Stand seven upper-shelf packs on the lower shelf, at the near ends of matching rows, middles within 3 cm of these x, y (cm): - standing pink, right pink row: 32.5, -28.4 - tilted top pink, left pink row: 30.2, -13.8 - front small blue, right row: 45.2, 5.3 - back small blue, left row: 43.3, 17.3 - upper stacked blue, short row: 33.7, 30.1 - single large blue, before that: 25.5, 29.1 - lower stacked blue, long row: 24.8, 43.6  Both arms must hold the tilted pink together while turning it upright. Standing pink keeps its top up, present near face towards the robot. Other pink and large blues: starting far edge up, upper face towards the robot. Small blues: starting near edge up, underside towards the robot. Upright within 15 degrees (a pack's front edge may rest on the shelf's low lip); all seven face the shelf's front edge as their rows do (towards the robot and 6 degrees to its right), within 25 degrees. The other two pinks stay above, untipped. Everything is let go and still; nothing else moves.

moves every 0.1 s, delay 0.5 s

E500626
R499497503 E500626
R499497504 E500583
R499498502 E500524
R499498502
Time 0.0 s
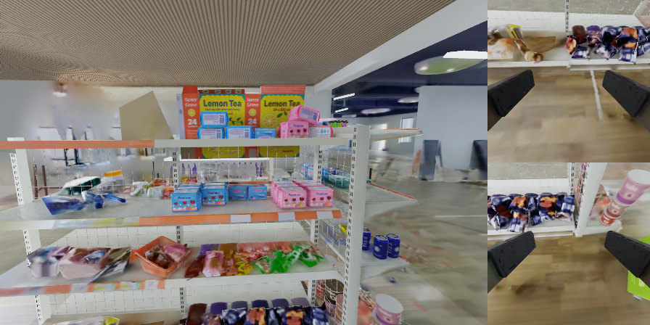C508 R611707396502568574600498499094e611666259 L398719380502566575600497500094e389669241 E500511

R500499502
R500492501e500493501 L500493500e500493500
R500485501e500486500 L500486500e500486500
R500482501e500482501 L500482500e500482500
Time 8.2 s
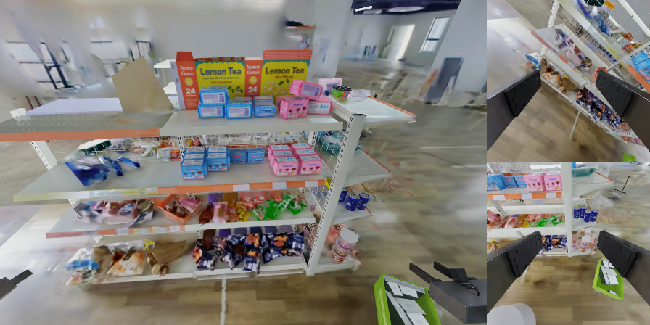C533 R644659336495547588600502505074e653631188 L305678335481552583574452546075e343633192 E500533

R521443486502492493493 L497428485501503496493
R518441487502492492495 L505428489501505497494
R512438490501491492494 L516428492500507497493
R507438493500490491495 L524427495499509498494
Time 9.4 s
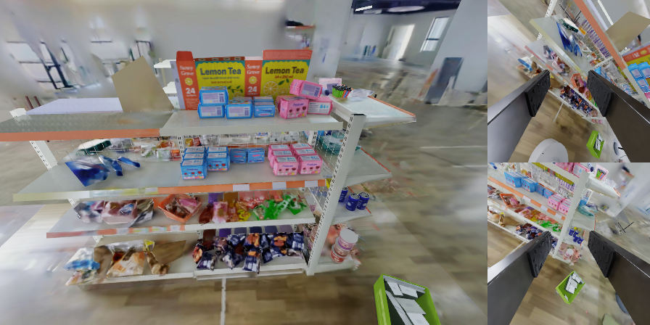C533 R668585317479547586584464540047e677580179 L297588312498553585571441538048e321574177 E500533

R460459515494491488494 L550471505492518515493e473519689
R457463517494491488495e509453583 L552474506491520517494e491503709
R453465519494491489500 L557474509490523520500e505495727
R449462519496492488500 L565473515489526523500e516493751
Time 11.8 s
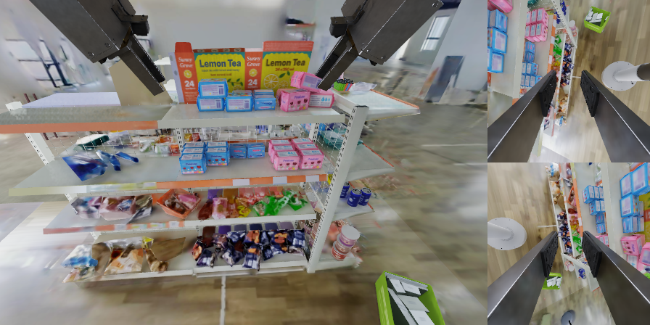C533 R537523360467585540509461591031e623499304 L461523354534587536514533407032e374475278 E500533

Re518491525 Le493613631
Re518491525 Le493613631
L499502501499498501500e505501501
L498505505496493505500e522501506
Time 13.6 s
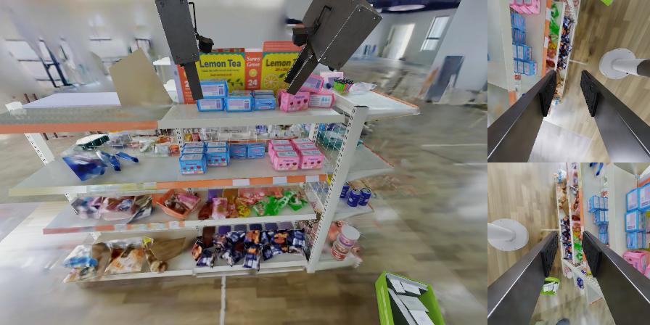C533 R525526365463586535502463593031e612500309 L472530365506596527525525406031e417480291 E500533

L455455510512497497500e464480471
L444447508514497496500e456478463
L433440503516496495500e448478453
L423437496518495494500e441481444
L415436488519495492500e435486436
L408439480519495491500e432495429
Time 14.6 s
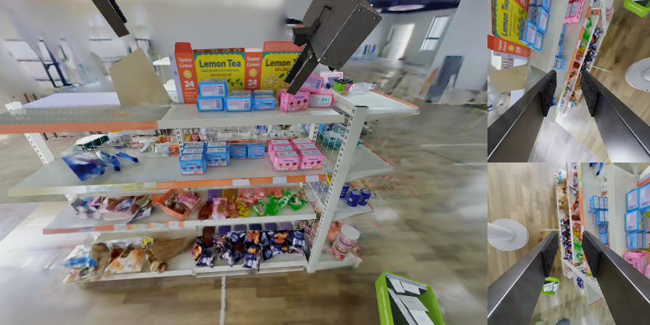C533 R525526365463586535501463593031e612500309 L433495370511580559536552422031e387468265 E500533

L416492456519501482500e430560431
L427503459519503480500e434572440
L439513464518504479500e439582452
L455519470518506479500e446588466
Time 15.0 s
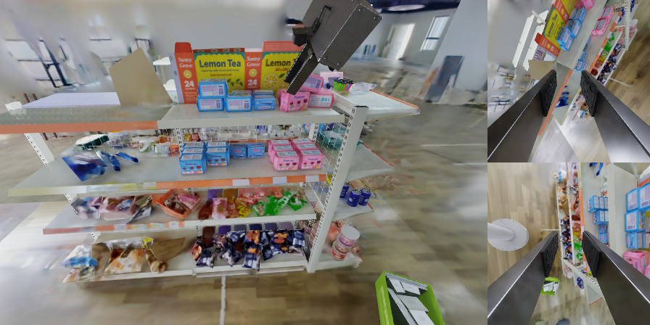C533 R525526365463586535501463593031e612500309 L392473358519558579549564441031e357472234 E500533

L470523477518509478500e452593480
L487523484517511478500e459593495
L501522490516512479500e466590509
L513517494515513481500e474584520
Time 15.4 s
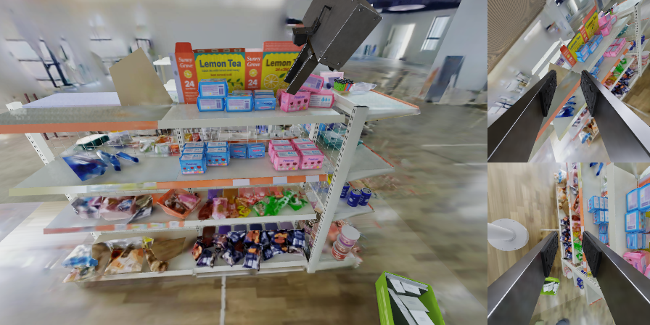C533 R525526365463586535501463593031e612500309 L358471340532528591566563458031e329497208 E500533

L522512496514513483500e481576530
L529507497513513484500e487567536
L534502497511513486500e491556539
L530507500508512488500e497545537
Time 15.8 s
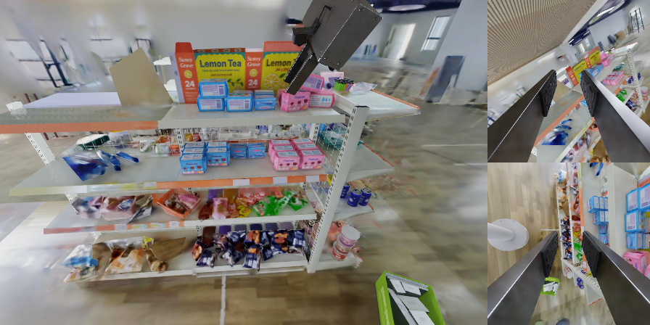C533 R525526365463586535501463593031e612500309 L348481332547493588578550463031e310534201 E500533

L533494494510511490500e499538538
L529494493507510493500e500528533
L520496495504507495500e501518523
L511497496503504497500e501510513
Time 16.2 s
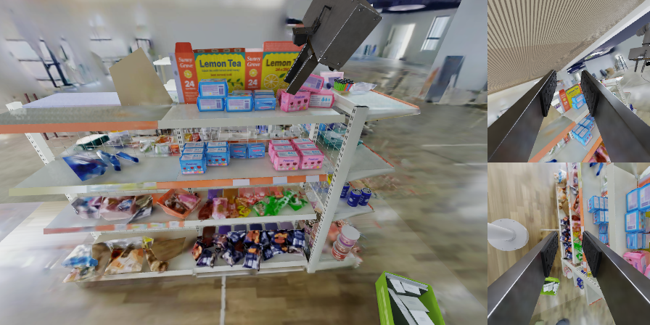C533 R525526365463586535501463593031e612500309 L358486330557464574581538456031e302564213 E500533

L505499499e500504505
hold
hold
hold
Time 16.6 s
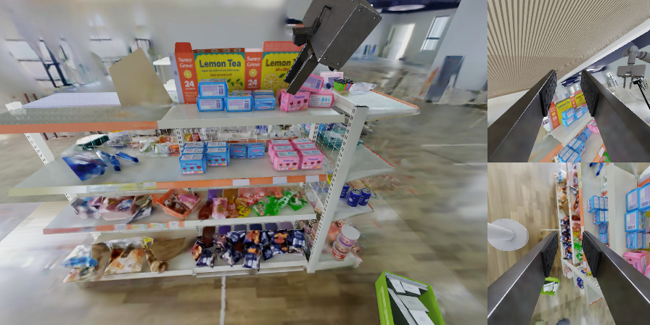C533 R525526365463586535501463593031e612500309 L369486330561450561579533448031e301577225 E500533

hold
L500502501e500501500
L500505505499502500500e501505507
L501509511498505500500e502512519
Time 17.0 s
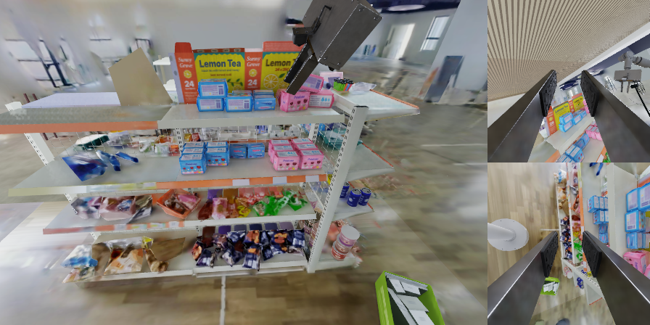C533 R525526365463586535501463593031e612500309 L371485329562448559578533447031e301580228 E500533

L503513517497507500500e504518531
L508518524496509500500e507522541
L515523530496511501500e511523552
L526527536494514503500e515521562
L538530541492516506500e521515571
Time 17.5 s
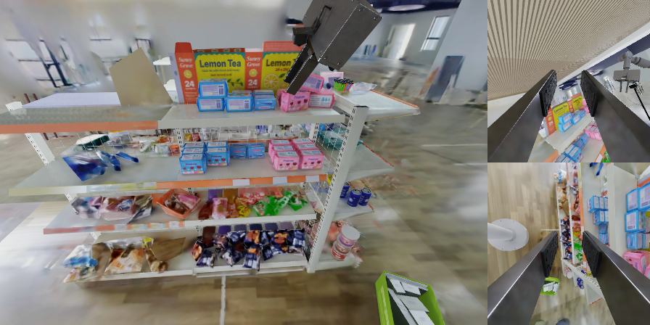C533 R525526365463586535501463593031e612500309 L371486330563448558577533445031e302581231 E500533

L552531543491517509500e528508577
L567533544490518512500e535499582
L580535542489518515500e543489584
L591536537488518520500e551477583
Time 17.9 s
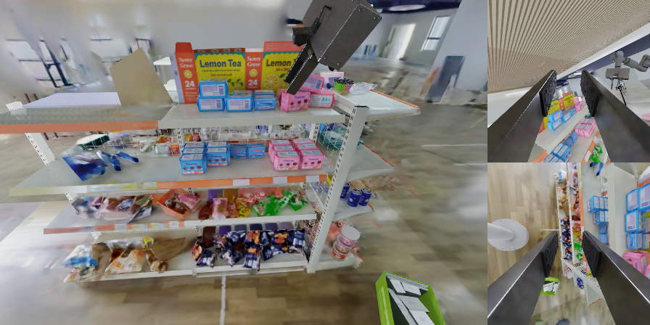C533 R525526365463586535501463593031e612500309 L376495341572453551568529432031e305589250 E500533

L598537530487517524500e558464580
L599537521488515528500e564453572
L596538513489513533500e570443563
L587537505489509536500e575436552
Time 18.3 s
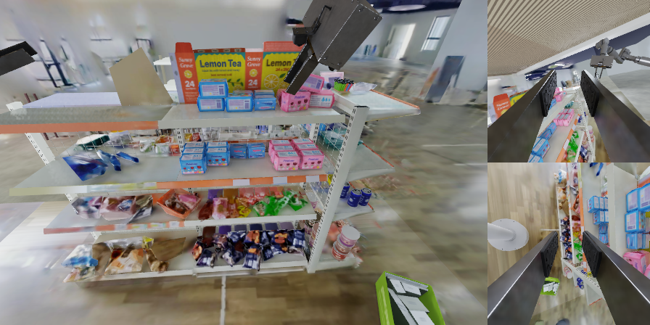C533 R525526365463586535502463593031e612500309 L395508358586468539547525416031e315592277 E500533

L573534499491504538500e577433538
L557530496494500539500e577432525
L542523494497496539500e576433513
L528515493499492538500e574437502
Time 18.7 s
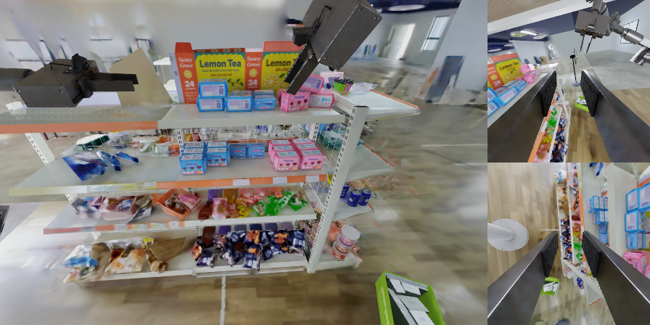C533 R525526365463586535502463593031e612500309 L439527373598513516514516402031e343576312 E500533

L516507492501490535500e569443493
L507498491504488532500e562450487
L500492490505487528500e555459483
L497488489505488523500e547467482
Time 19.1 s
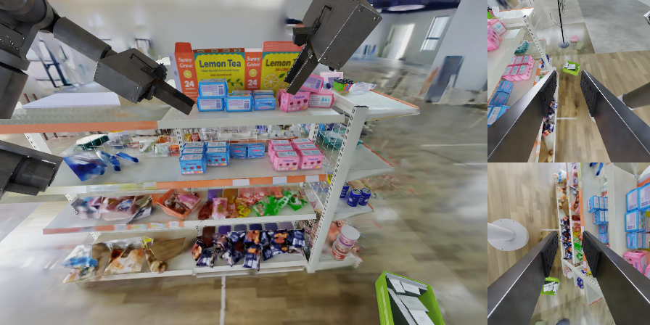C533 R525526365463586535502463593031e612500309 L467542373576565507504507400031e374549328 E500533

L496487490505489518500e537476484
L496489492505491513500e526483487
L498493495503495507500e514491492
L499497498501499503500e506496497
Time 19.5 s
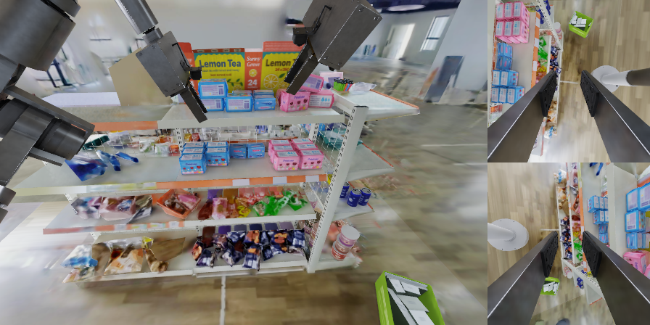C533 R525526365463586535502463593031e612500309 L473545369534593517515512402031e401526325 E500533

hold
hold
hold
hold
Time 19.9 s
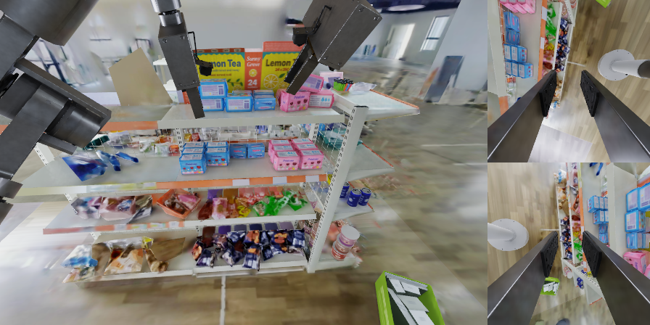C533 R525526365463586535502463593031e612500309 L472541366508596526524523406031e416517320 E500533

R500493500e500494500 L500493500e500493500
R500486500e500487500 L500486500e500486500
R499484499e503482502 L500483500e498484503
R499482500e503480502 L500482500e498482504
R500483500e505480504 L501483500e496483506
R500485500e505483505 L500486500e496486506
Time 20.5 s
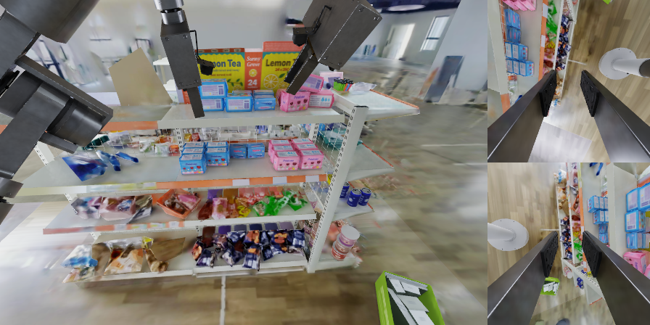C533 R525526366463586535502463593031e611500309 L471540366506596526525524406031e417515319 E500533

R500493500e504491503 L500493500e497494505
Re504497503 Le497499505
Re505497504 Le496500505
Re505497504 Le496500506
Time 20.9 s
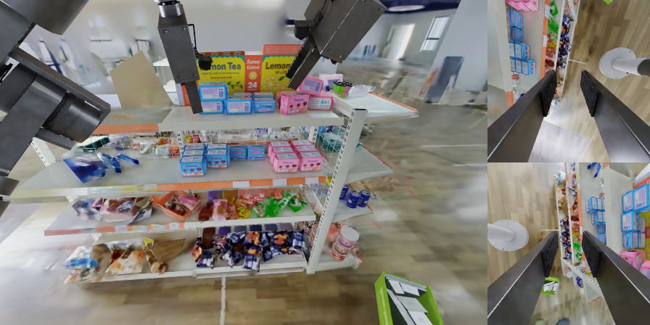C533 R525524366463586535502463593031e611499308 L471538366506596526525524406031e418513318 E500533

Re505498504 Le496500506
Re504498504 Le496500506
Re505497504 Le496500506
Re505497504 Le496500506
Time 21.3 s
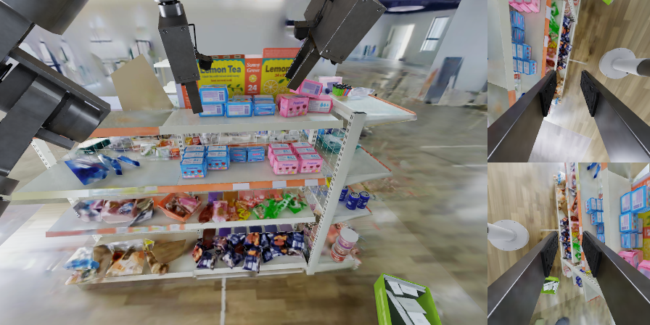C533 R525524365463586535502463593031e611499308 L471538366506596527525524406031e418513318 E500533

Re504497504 Le496500506
B504497501
B508495501
B512492501
B515490501
B516489501
B516489501
B516489501
B516489501
B516489501
B516489501
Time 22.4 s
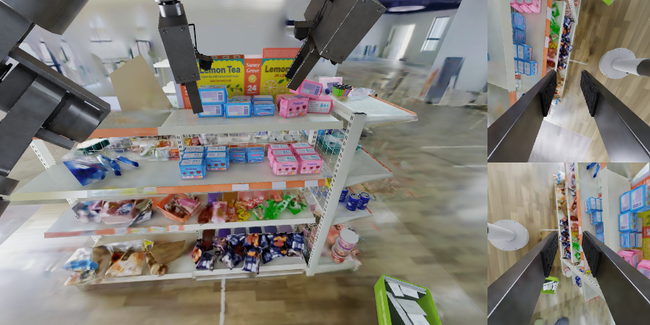C533 R525524365463586535502463593031e611499308 L471538366506596527525524406031e418513317 E500533

B516489501
B516489501
B516489501
B516489500
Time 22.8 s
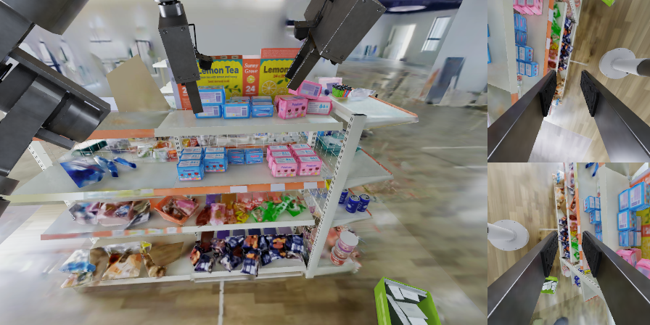C533 R525524365463586535502463593031e611499308 L471538366506596527525524406031e418513317 E500533

B516489500
B516489501
B516489501
B516489501
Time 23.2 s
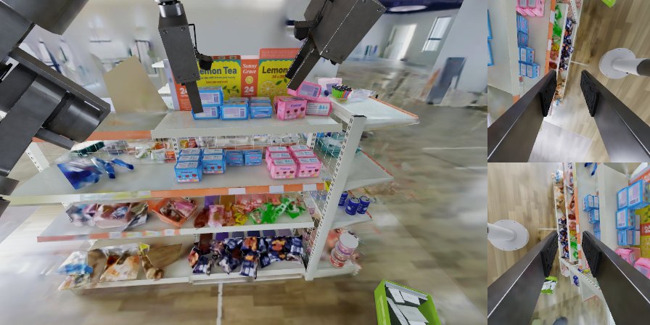C533 R525524365463586535502463593031e611499308 L471538366506596527525524406031e418513317 E500533

B516489501
B516489501
B516489501
B516489501
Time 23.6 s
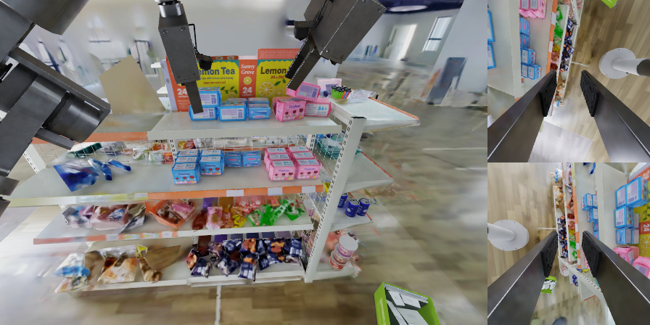C533 R525524365463586535502463593031e611499308 L471538366506596527525524406031e418513317 E500533

B516489501
B516489501
B516489501
B516489501
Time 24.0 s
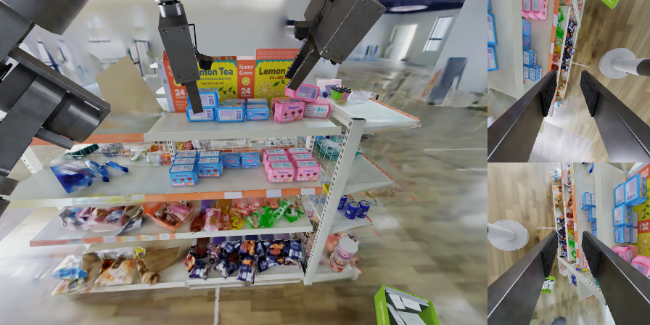C533 R525524365463586535502463593031e611499308 L471538366506596527525524406031e418513317 E500533

B516489501
B516489501
B516489501
B516489501
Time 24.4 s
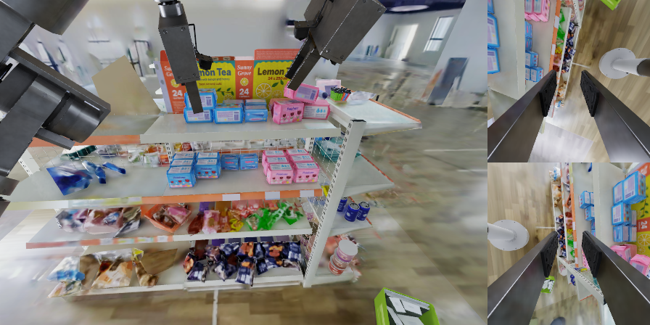C533 R525524365463586535502463593031e611499308 L471538366506596527525524406031e418513317 E500533

B516489500
B516489501
B516489501
B516489501
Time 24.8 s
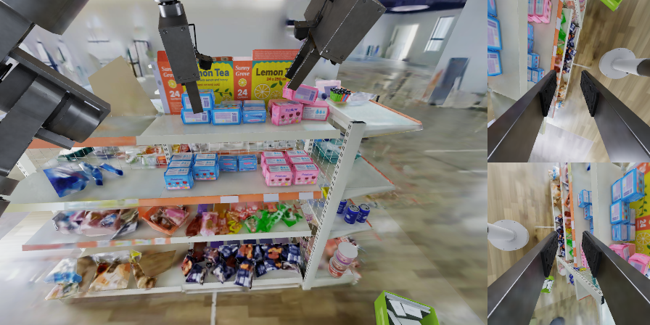C533 R525524365463586535502463593031e611499308 L471538366506596527525524406031e418513317 E500533

B516489501
B516489501
B516489501
B516489501
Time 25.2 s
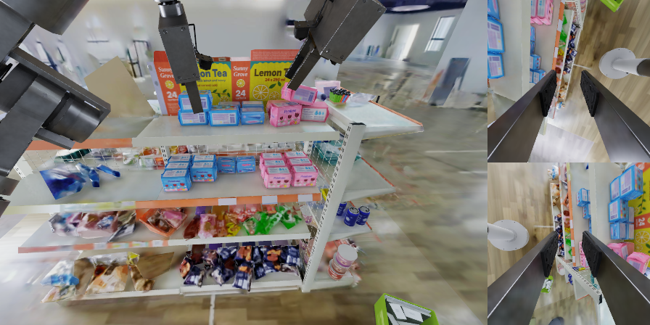C533 R525524365463586535502463593031e611499308 L471538366506596527525524406031e418513317 E500533

B516489501
B516489501
B516489501
B516489501
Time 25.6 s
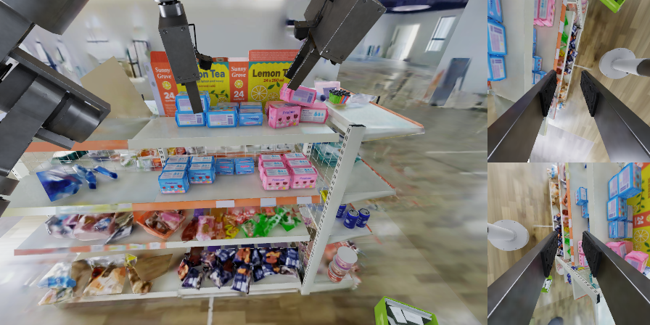C533 R525524365463586535502463593031e611499308 L471538366506596527525524406031e418513317 E500533

B516489501
B516489501
B516489501
B516489501
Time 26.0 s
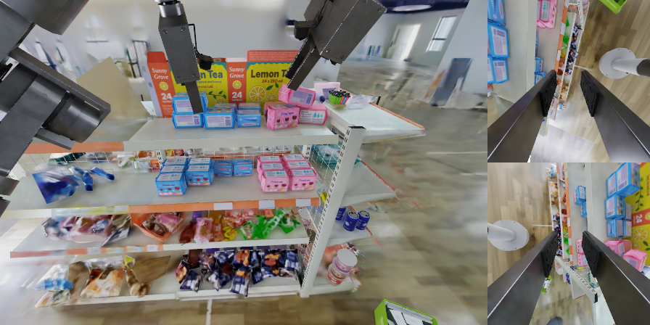C533 R525524365463586535502463593031e611499308 L471538366506596527525524406031e418513317 E500533

B516489501
B516489500
B516489501
B516489501
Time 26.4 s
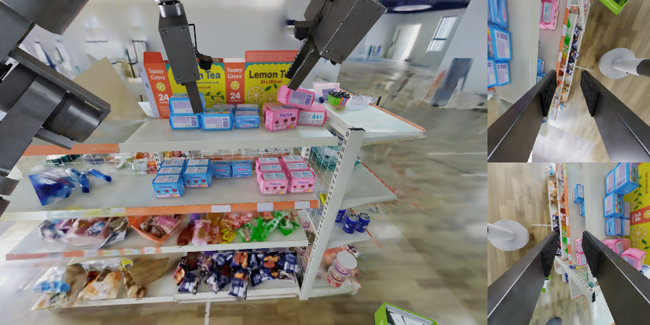C533 R525524365463586535502463593031e611499308 L471538366506596527525524406031e418513317 E500533

B516489501
B516489501
B516489501
B516489501
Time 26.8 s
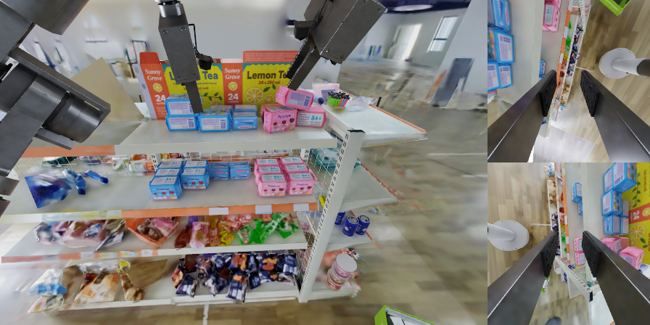C533 R525524365463586535502463593031e611499308 L471538366506596527525524406031e418513317 E500533

B516489501
B516489501
B516489501
B516489501
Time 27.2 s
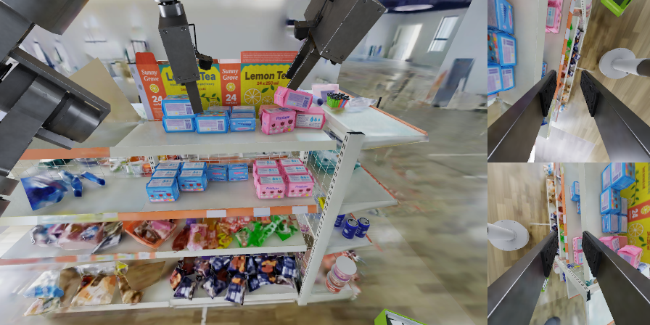C533 R525524365463586535502463593031e611499308 L471538366506596527525524406031e418513317 E500533

B516489501
B516489501
B516489501
B516488501
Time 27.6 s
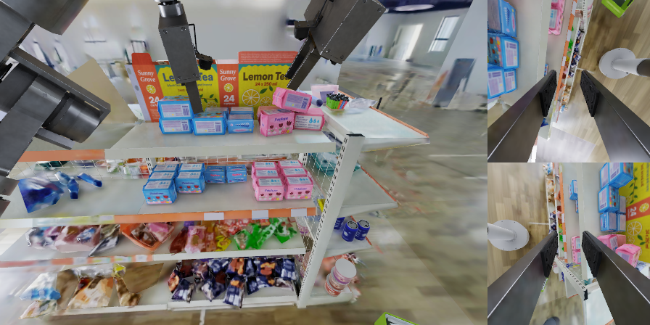C533 R525524365463586535502463593031e611499308 L471538366506596527525524406031e418513317 E500533

B516488501
B516489501
B517489500
B517489500
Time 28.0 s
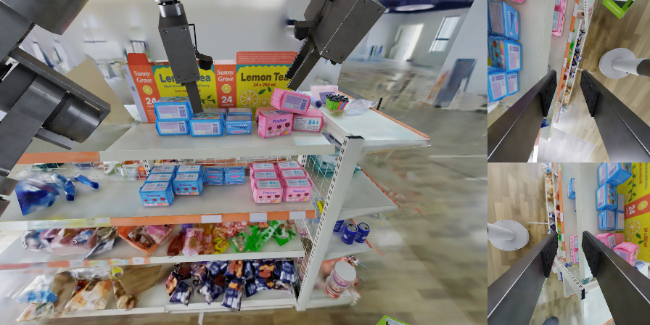C533 R525524365463586535502463593031e611499308 L471538366506596527525524406031e418513317 E500533

B516489501
B516489501
B516489501
B516489501
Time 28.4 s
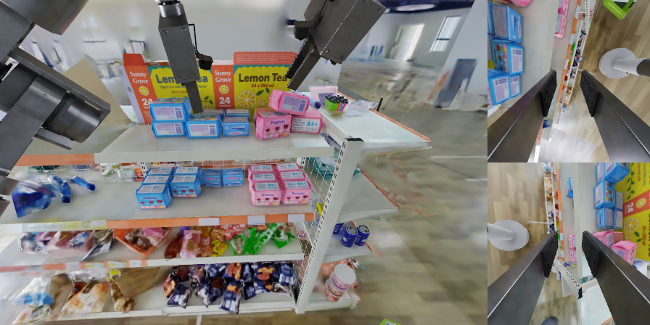C533 R525524365463586535502463593031e611499308 L471538366506596527525524406031e418513317 E500533

B516489501
B516489501
B516489501
B516489501
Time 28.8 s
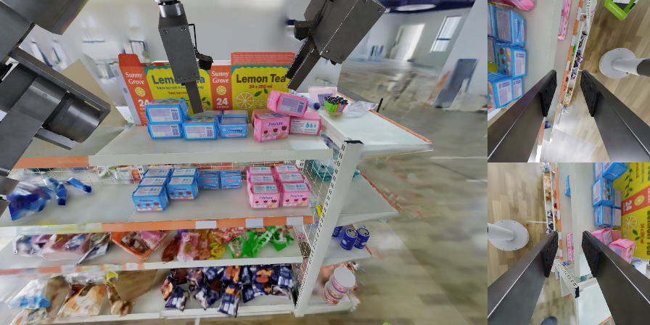C533 R525524365463586535502463593031e611499308 L471538366506596527525524406031e418513317 E500533

B516489501
B516489501
B516489501
B516489501
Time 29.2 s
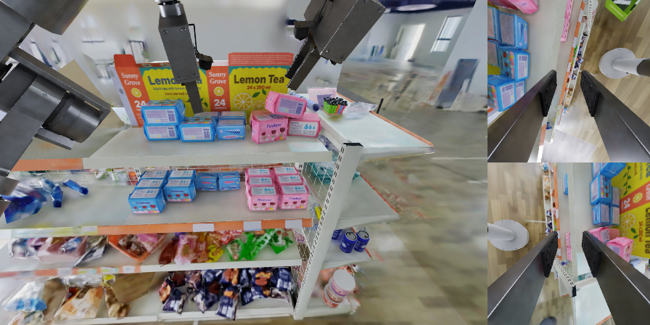C533 R525524365463586535502463593031e611499308 L471538366506596527525524406031e418513317 E500533

B516489501
B516489501
B516489501
B516489501
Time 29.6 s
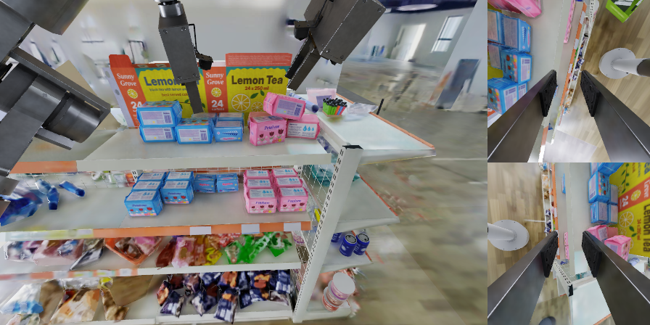C533 R525524365463586535502463593031e611499308 L471538366506596527525524406031e418513317 E500533

B516489500
B516489501
B516489501
B516489501
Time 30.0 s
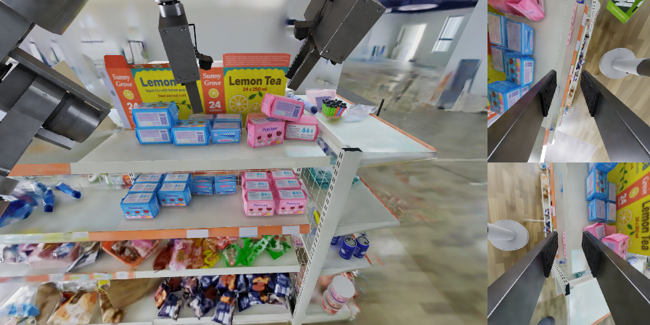C533 R525524365463586535502463593031e611499308 L471538366506596527525524406031e418513317 E500533

B516489501
B516489501
B516489501
B516489501
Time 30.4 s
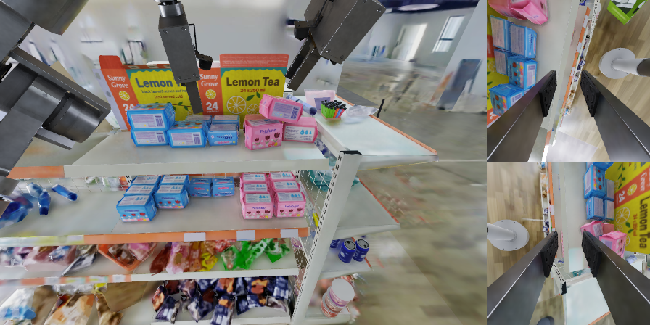C533 R525524365463586535502463593031e611499308 L471538366506596527525524406031e418513317 E500533

B516489501
B516489501
B516489501
B516489501
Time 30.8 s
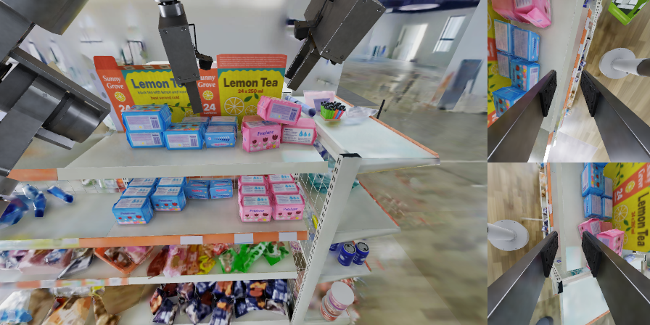C533 R525524365463586535502463593031e611499308 L471538366506596527525524406031e418513317 E500533

B516489501
B516489501
B516488501
B516488500
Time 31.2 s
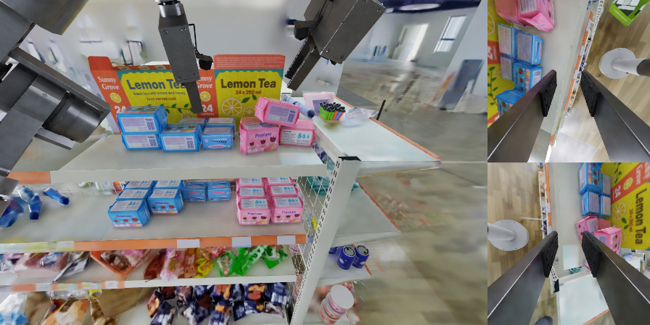C533 R525524365463586535502463593031e611499308 L471538366506596527525524406031e418513317 E500533

B516489500
B516489501
B516489501
B516489501
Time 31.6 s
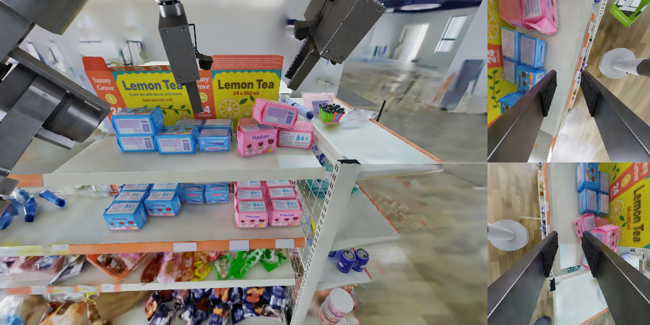C533 R525524365463586535502463593031e611499308 L471538366506596527525524406031e418513317 E500533

B516489501
B516489501
B516489501
B516489501
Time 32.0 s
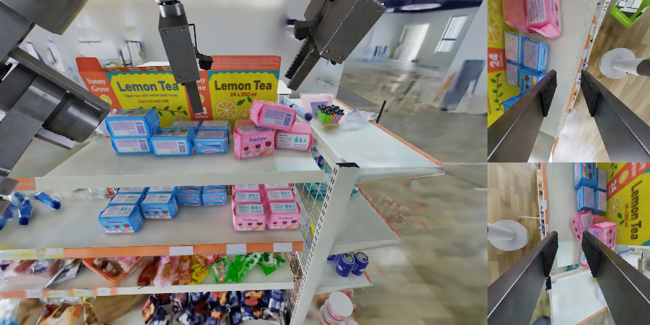C533 R525524365463586535502463593031e611499308 L471538366506596527525524406031e418513317 E500533

B516489501
B516489501
B516489501
B516489501
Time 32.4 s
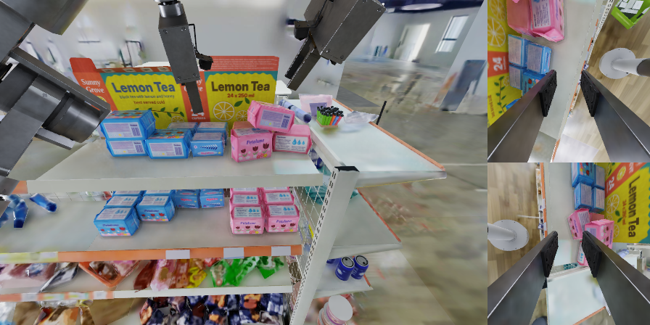C533 R525524365463586535502463593031e611499308 L471538366506596527525524406031e418513317 E500533

B516489501
B516489501
B516489501
B516489501
